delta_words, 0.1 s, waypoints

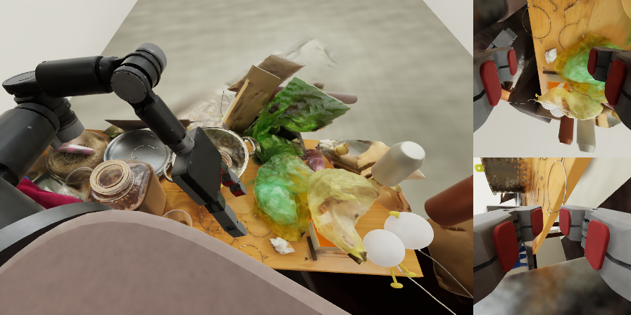R 65 769 46, -63 35 69, 24 94 -25, 29. L 14 607 221, 45 87 -20, 7 19 98, 106. Base. Head 29 56. Camera 807, 1 83 55, 100 -1 0

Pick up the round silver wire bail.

R right 0 cw 1 close 3 L right 1 down 1 cw 1 close 1 B500500500 E499500
